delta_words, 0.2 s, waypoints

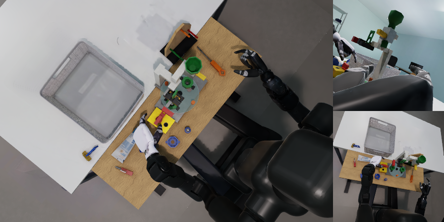R 270 1182 308, -90 -38 -22, -5 -40 91, 61, tips -31 85 163, -35 162 176, -32 94 110, -52 98 108, -68 101 103. L -50 1264 89, 44 71 55, -77 -1 64, 62, tips -7 100 162, -7 183 165, 9 105 109, 27 109 111, 48 115 108. Camera 1351, 0 99 10, 100 0 0

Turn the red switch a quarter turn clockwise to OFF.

R right 0 L left 2 away 1 tipaway 0
